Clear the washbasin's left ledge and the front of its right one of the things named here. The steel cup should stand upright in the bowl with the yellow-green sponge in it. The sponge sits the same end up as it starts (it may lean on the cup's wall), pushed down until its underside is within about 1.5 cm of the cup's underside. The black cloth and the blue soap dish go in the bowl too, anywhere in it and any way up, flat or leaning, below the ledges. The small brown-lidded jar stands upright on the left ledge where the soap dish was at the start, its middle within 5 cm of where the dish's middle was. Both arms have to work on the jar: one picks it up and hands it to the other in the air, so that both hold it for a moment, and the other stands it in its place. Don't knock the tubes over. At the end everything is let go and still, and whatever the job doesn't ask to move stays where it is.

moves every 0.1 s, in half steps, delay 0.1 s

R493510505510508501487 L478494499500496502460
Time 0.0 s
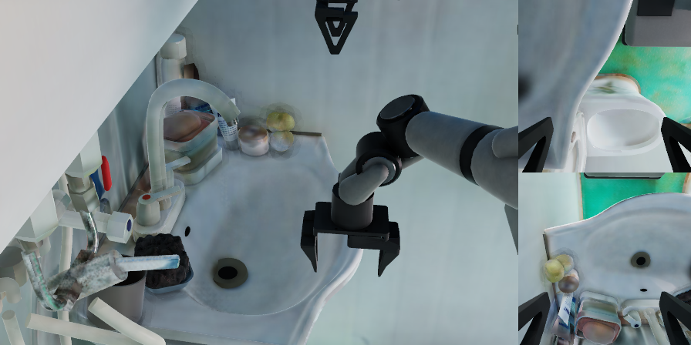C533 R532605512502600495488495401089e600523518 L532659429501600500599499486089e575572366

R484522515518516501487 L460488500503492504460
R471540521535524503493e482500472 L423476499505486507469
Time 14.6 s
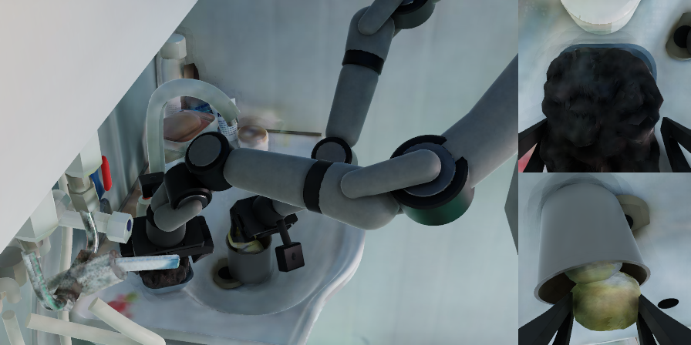C533 R492683480458583537420485442047e557579501 L462671446487594531595502532089e547599400

R507502507 L499514504
R503500504 L500508502
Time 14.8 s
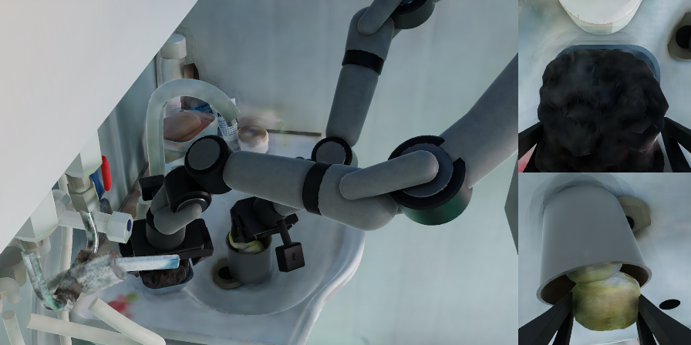C533 R493684480459583537419486443047e557580502 L462672446487594532595502532089e547600401

L500506500
L500506498
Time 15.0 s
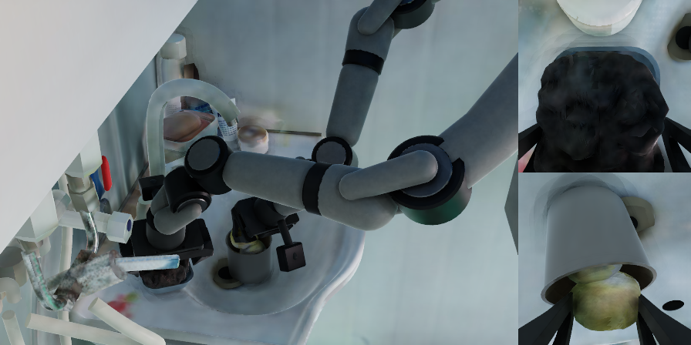C533 R493684481459583538419486443047e557580502 L462672446487594532595502532089e547600401

L502506500
L502506500
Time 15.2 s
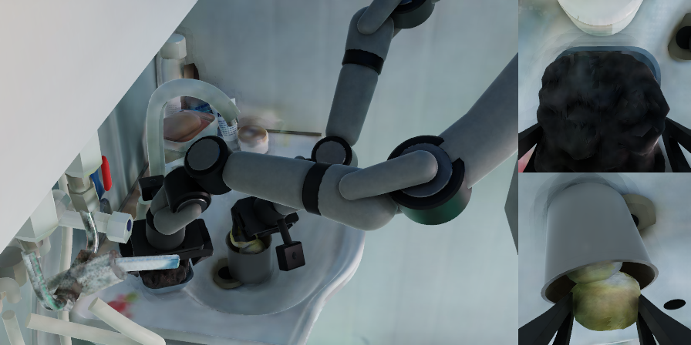C533 R493684481459583538419486444047e557580502 L462672446487594531595502532089e547600401

L502506498
L502504500
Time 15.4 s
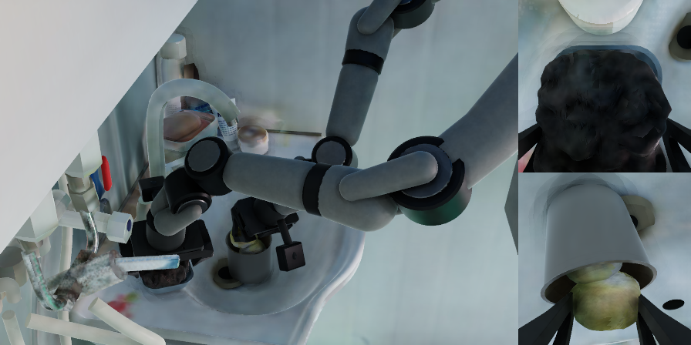C533 R493684481459583538419486443047e557580502 L462673446487594531595502532089e547600401

hold
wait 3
R500500500500500500518 L500500500500500500478
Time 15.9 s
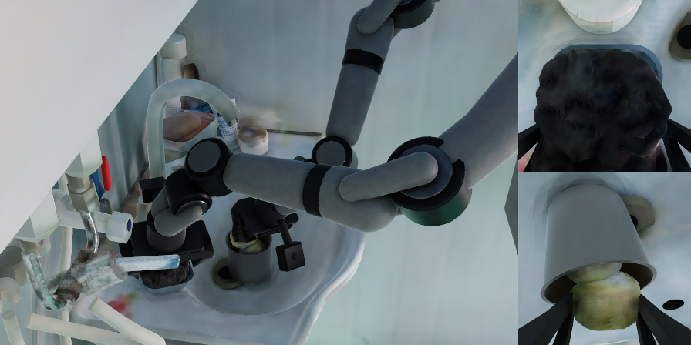C533 R493684481459583538419486443047e557580502 L462673446487594531595502532089e547600401

R500500500500500500518 L500500500500500500478
R500500498500500500513 L500502500500500500488
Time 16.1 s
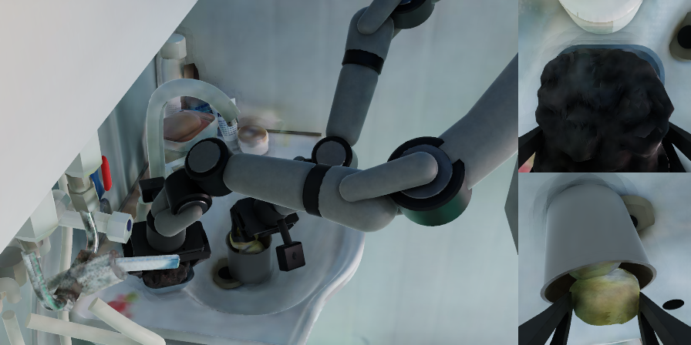C533 R493684481459583538419486443056e557580502 L462673446487594531595502532080e547600401

L500500500500500500488
L500500500500500500488
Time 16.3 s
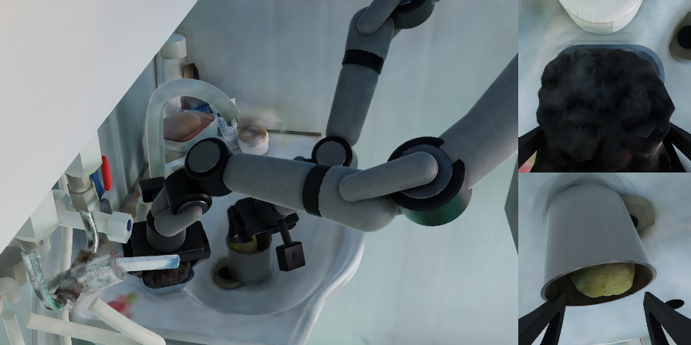C533 R493684481459583538419486444063e557580502 L462673446487594531595502532080e547600401

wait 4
R502478498
R504458497
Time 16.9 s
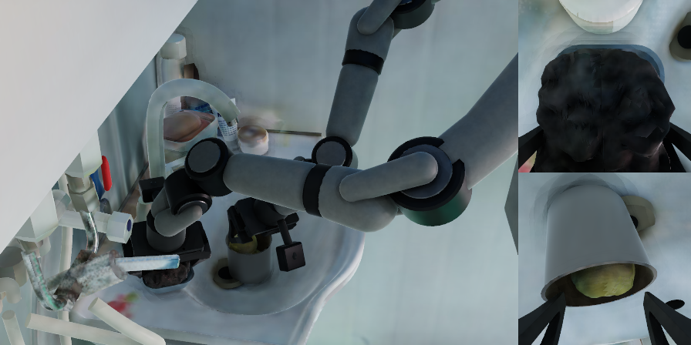C533 R494683480460583538419486443063e557578502 L462673446487594531595502532080e547600401

R505428521506504499500 L516486498
R508410555514510498500 L532470497
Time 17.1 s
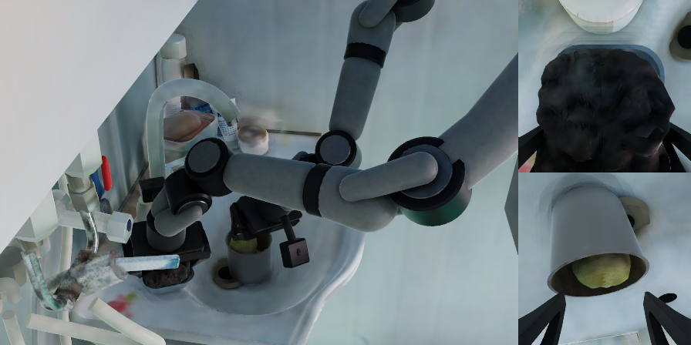C533 R495677480460584538419488443063e557573503 L463672447487594532595502532080e548600399

R513408591521516495500 L568468498492508499490
R516414609525520494500 L592476494484512498490
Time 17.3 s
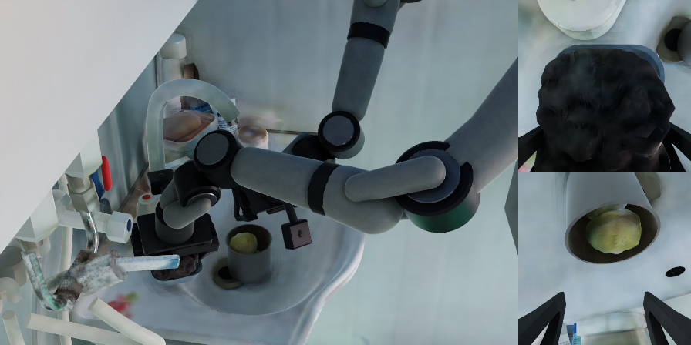C533 R496668487464582545416493447063e559566504 L469669447487594531595503530080e550599394

R516430623527520492500 L612502504477518495490
R515442627527520492500 L604512505473522498490
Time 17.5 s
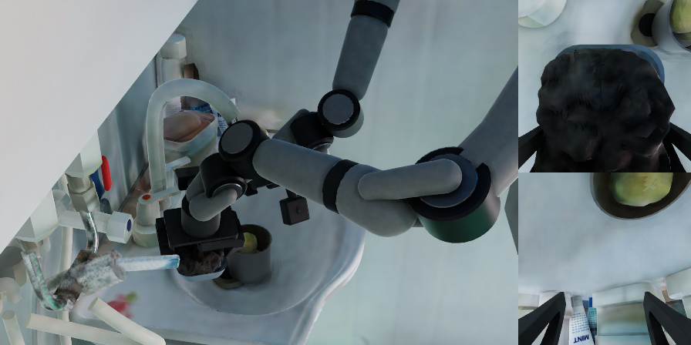C533 R498661498470578555412499453063e561559506 L481670448492597524597503523080e552597390

R509460618523518493500 L582544508473526498490
R507476604519514493500 L553566506472526500490
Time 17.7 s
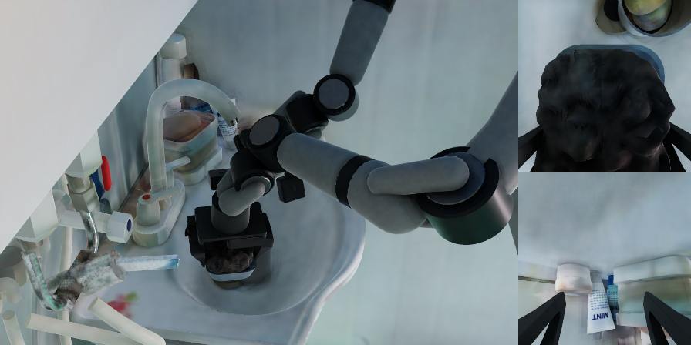C533 R499656510475573564409505458063e563556507 L492674450495599516599503513080e553596389

R505488586513510494500e506500529 L531576506474520500490
R502490579512510496500e505504534 L525570519482520499490
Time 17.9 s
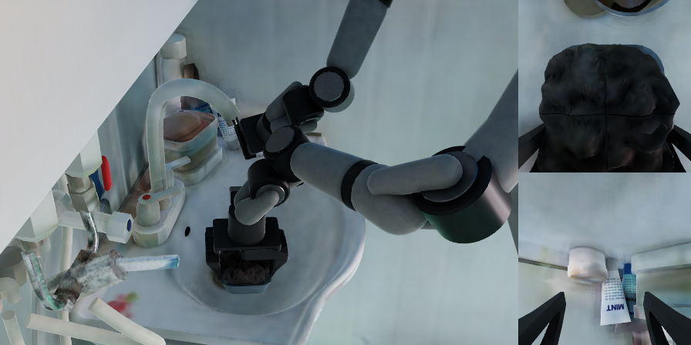C533 R499655516478571567408509461063e563555509 L495681448496600507600503507080e552597391

R501494561510508499500 L511558519490512499490
R502500538506504497500 L504552512496506499490
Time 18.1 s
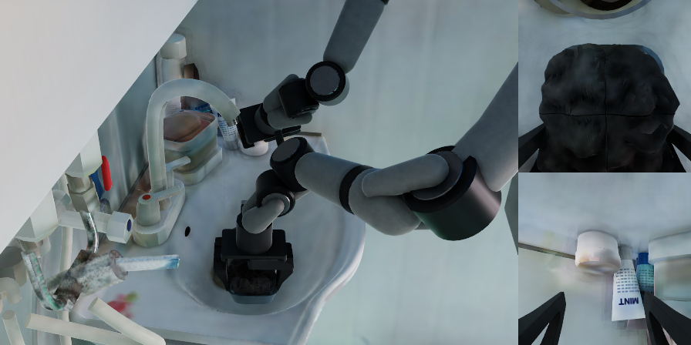C533 R499654523481568570407510465063e564556512 L496688450496600502600504501080e551600394

R501498520 L503542508
R502500514 L503532508
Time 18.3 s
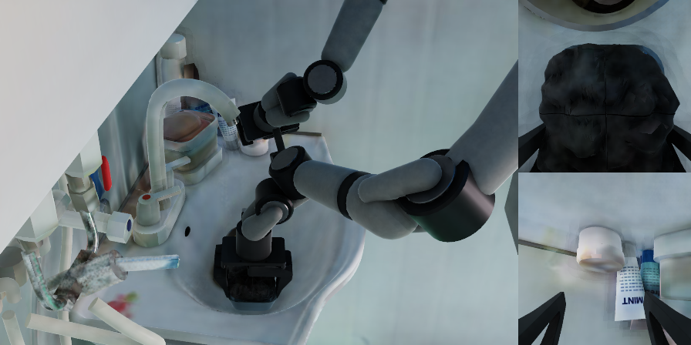C533 R499654525482568571407511466063e564556512 L497694450497600500600503500080e551603397

R502500512e502506516 L499514506
R501500510e502506516 L500506502
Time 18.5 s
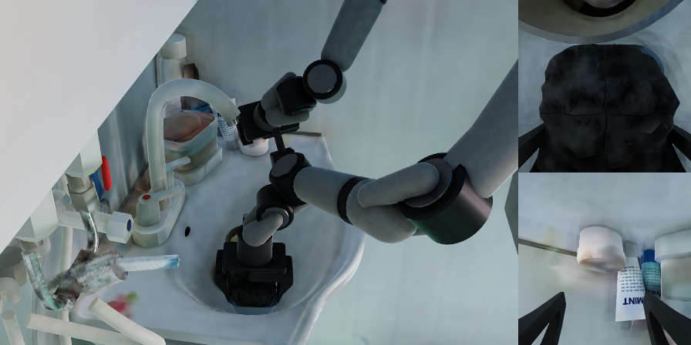C533 R499653526482567572407512465063e564556513 L497695452497600501600503499080e551604398

R505502507
R504504501
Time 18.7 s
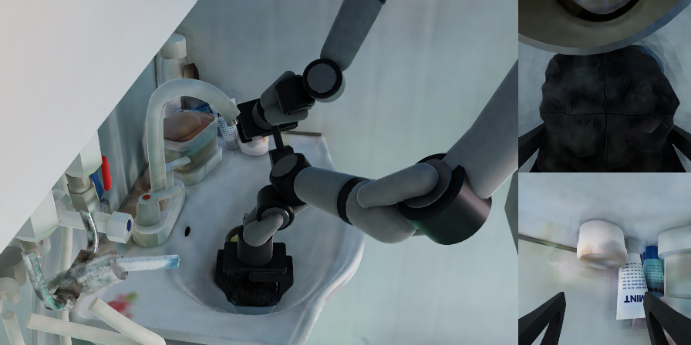C533 R499654527483567572407512466063e564556514 L497695452497600501600503499080e551604398

R502502500
hold
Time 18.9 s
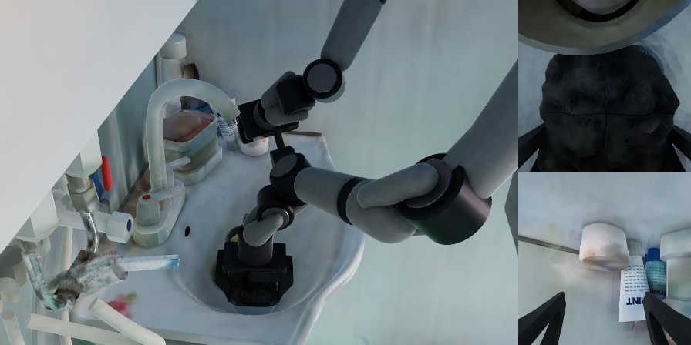C533 R499654527483567572407512466063e564556514 L497696452497600501600503499080e551604398

hold
hold
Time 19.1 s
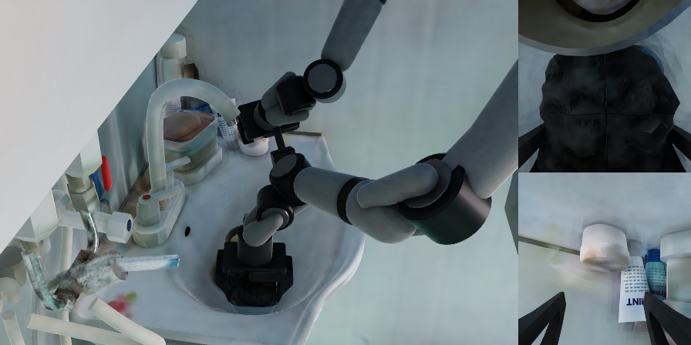C533 R499654527483567572407512466063e564556514 L497696452497600501600503499080e551604398

hold
hold
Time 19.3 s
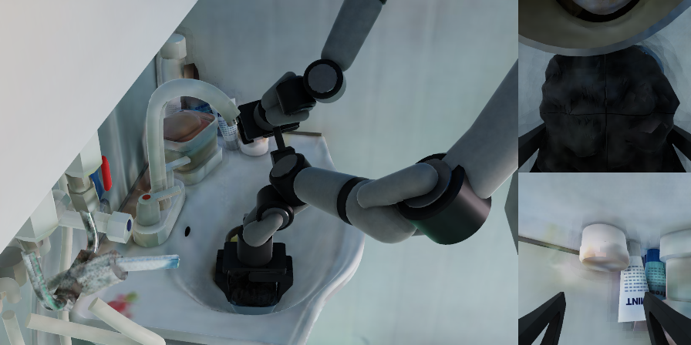C533 R499654527483567572407512466063e564556514 L497696452497600501600503499080e551604398

hold
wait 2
R495518519496500501515 L500500500500500500514
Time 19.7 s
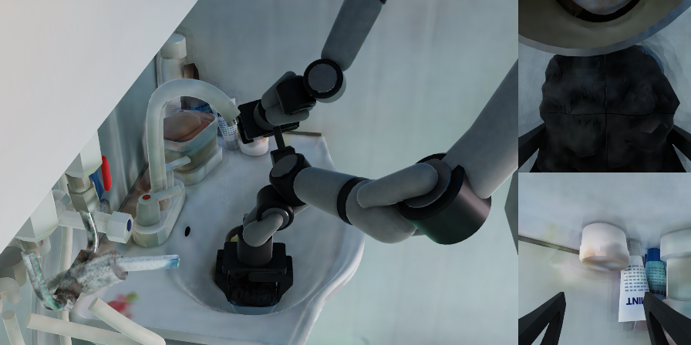C533 R499654527483567572407512466063e564557515 L497696452497600501600503499080e551604398

R491534538494500501515 L500500500500500500511
R490548554494502501509 L502480502500500500509
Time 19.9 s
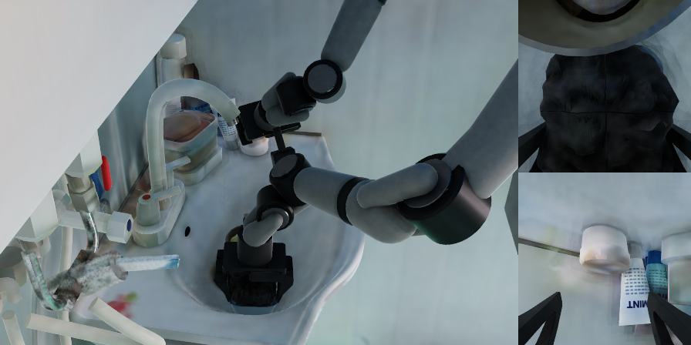C533 R499657530483569571407512466076e564559517 L497696452497600501600503499088e551604398

R486550559 L500460502
R488542544 L500428498502502502500
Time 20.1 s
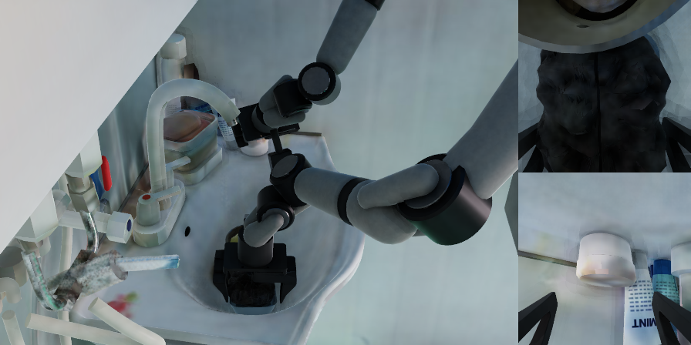C533 R498660534483569570407511466077e564561518 L497695452497600501600503499089e551603398

R492532529e500532526 L499406494506502501500
R494516513e501520522 L501404482514506500500
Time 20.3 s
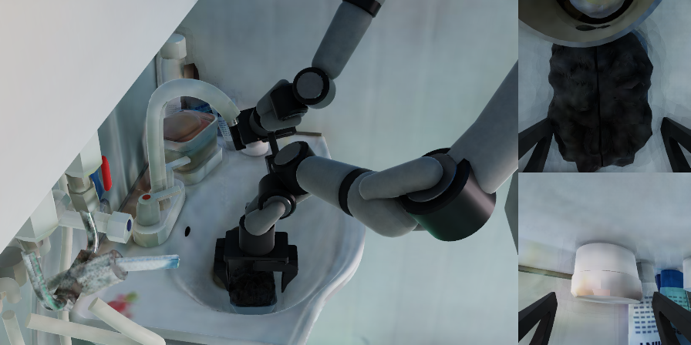C533 R496665538482569570407510465077e563565521 L498685452497600504600503497089e552598393

R501508510 L504414469522510499500
R503502504 L503430465522510499500
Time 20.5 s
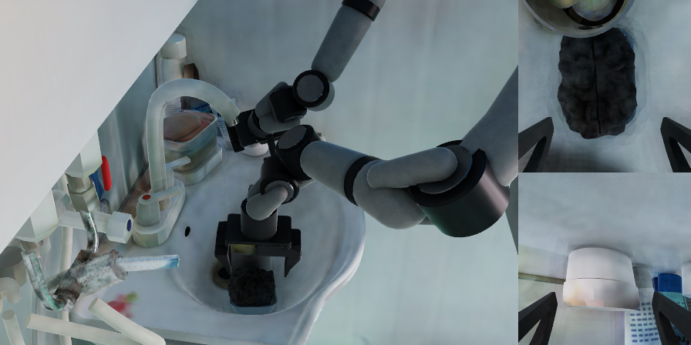C533 R496666539481569570407510465077e563567522 L499679451498600509600503494089e553594389

L504442469518508499500
L506458483512506500500
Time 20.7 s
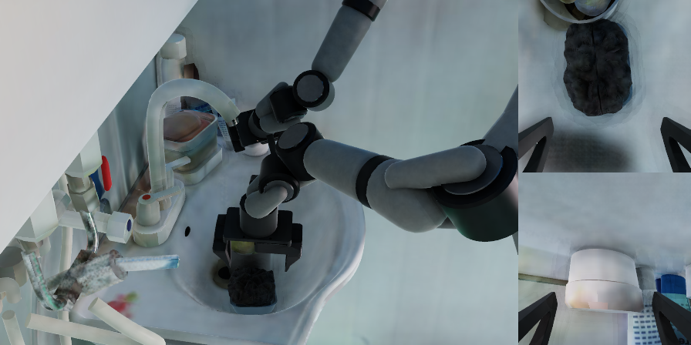C533 R496666539482569570407510465077e563567523 L499672446499598518600503491089e557589381

L505466491510506501500
Re503504510 L504480497506504499500
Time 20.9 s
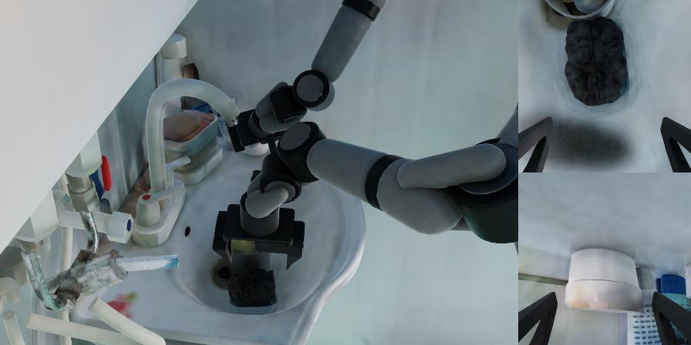C533 R496666539482569570407511466077e563567523 L500669446499598522599503489089e559588379

Re503504510 L500488500
R503500504 L500494502
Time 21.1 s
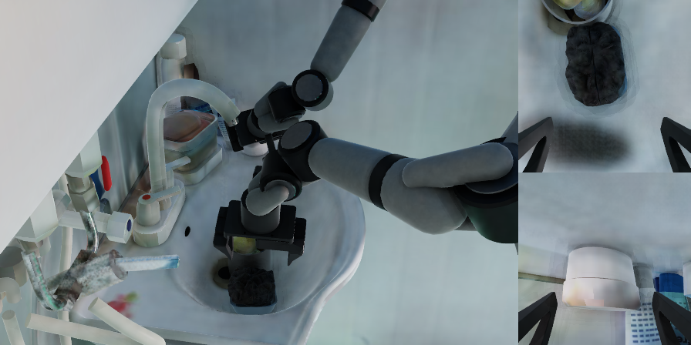C533 R495665539482569570407510466077e563567523 L500668446499597522599503488089e559587378

R507502503 L499494504
L501492504
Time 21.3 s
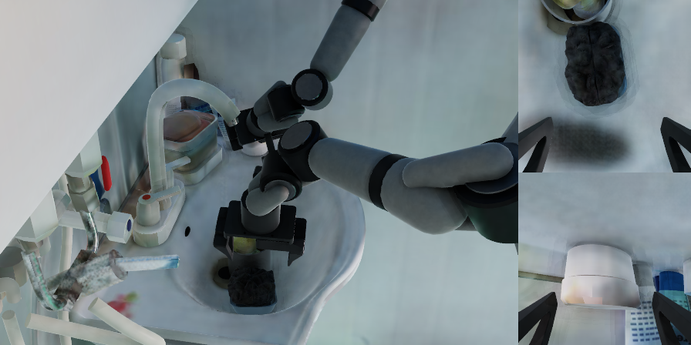C533 R496665539482570570407510466077e564567524 L500668446499597522599503488089e559587378

L501492504
L498494500
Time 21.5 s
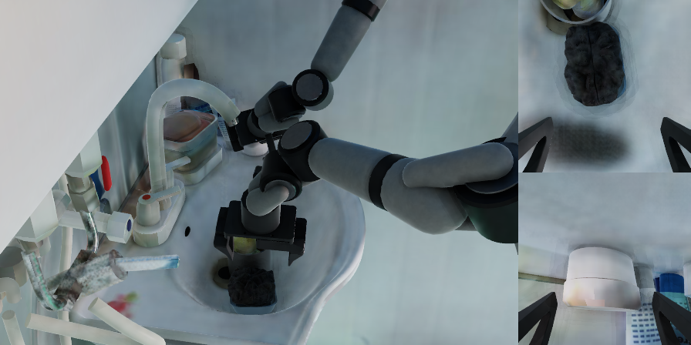C533 R496666539482570570406510466077e564567524 L500668446500597522599503488089e559587378

L498496500
hold
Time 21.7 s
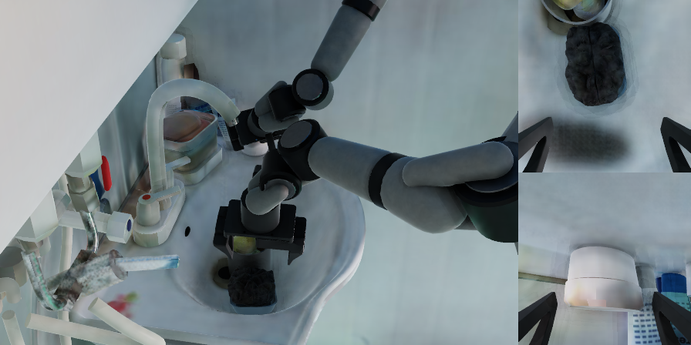C533 R496666540482570570407510466077e564567524 L500668446500597522599503488089e559587378

hold
hold
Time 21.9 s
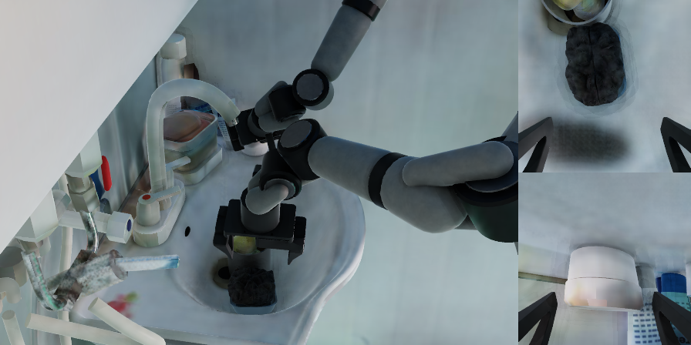C533 R496666540482569570407510466077e564567524 L500667446500597522599503488089e559587378

hold
hold
R500502500500500500472 L501492496506502499491
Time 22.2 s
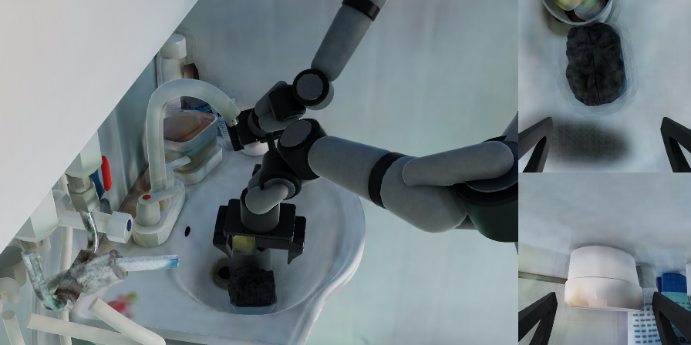C533 R496666540482569570407511466077e564567524 L500667446500597522599503488089e559587378

R500502500500500500472 L502482490510504501491
R500500500500500500483 L506472475516508500494
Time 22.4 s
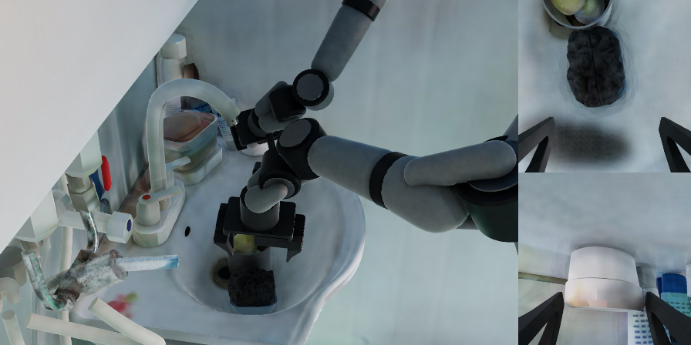C533 R496666540482569570407511466061e564567524 L499664446499596526599504487080e561585376

R500500500500500500488 L511472468522510499500
R504482487500500500488 L514464456528512498500
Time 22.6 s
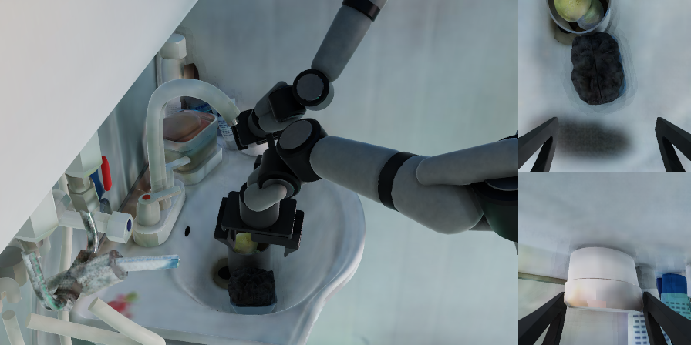C533 R496666540482569570407511466061e564567524 L500661445500595532598505483079e563583374

R508464473500500500488 L517458451532516495500
R514440445500486500490 L520454446534518495500
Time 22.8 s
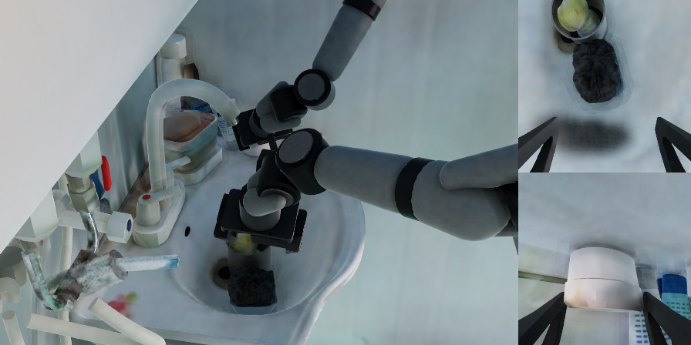C533 R498664537483570569407512465061e564565524 L502655441504589546597508476079e568580368

R516422431502476502490e524430496 L521454448536518497500
R518430416504454501490 L524462442536516495500
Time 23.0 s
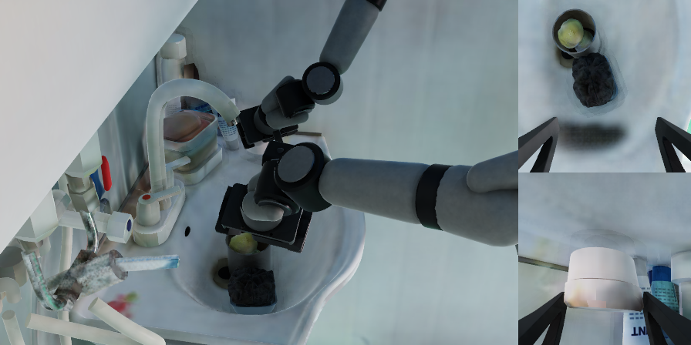C533 R501657529478570567410512457061e566559523 L503648437508581558595511470079e572577365

R516446417506438501490 L526464446536516495500
R514458415506428499490 L528470455534516495500
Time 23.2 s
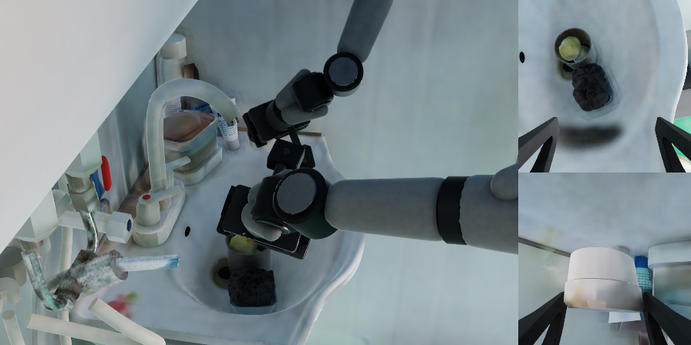C533 R503652520464569563421514440061e569552522 L506643432514573567593515466079e575576363

R511460413506426499490 L529474461532514495500
R511460409506426501490 L528482468528512496500
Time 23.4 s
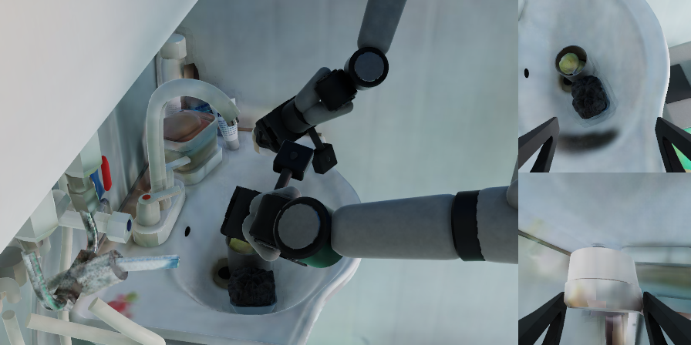C533 R505650513454569556435516426061e572547521 L507640429517566573591517463079e577576362

R515462407506426501490e534456497 L528486470524512496500
R515466399504426499490e532464499 L524490474522512497500
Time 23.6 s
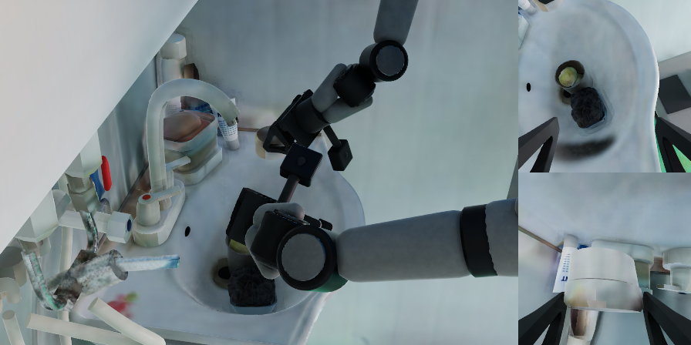C533 R507646501438567540463519409061e575542520 L511637426522557579589521460079e577577361

R517470398504428497490 L521492479520510497500
R516468392506428499490 L518496483516506498500
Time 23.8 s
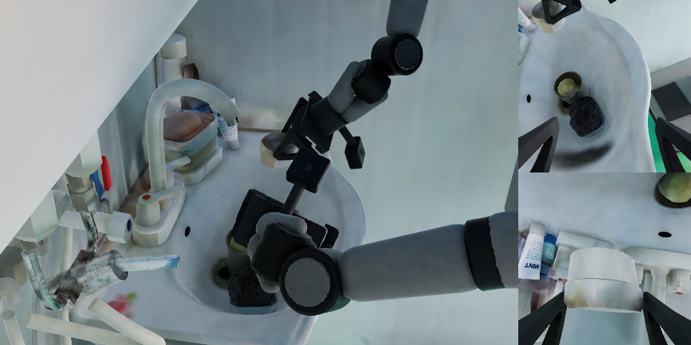C533 R509644493432568528481520404061e578539520 L512635424525552581588523458079e578578361

R520472390506428499490 L516496487514506496500
R524478375506424497490e510482484 L512498488510504497500
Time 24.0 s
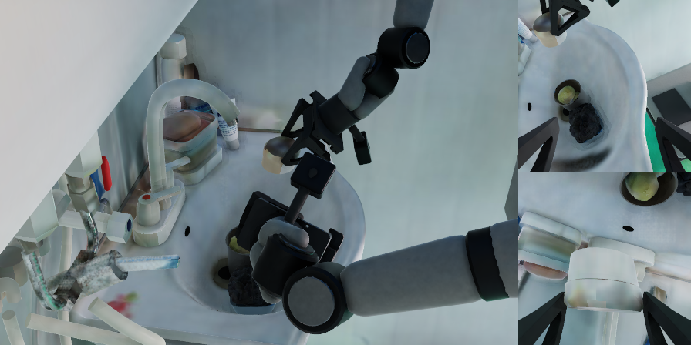C533 R511641480427568507511522403061e580535517 L514634423528546584587525457079e578579361

R526480373506424497490e504490487 L509500491506502499500
R525480367504426497490 L507504495
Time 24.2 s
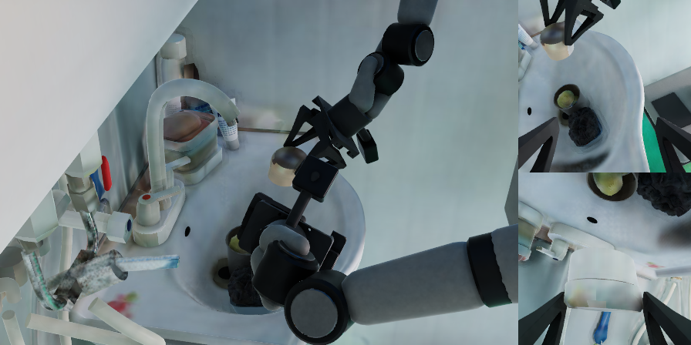C533 R514639468429569490537525411061e581533515 L515633422529544585586527457079e578580361

R525484371505428495490 L503506495
R520482378506434497490 L501506496
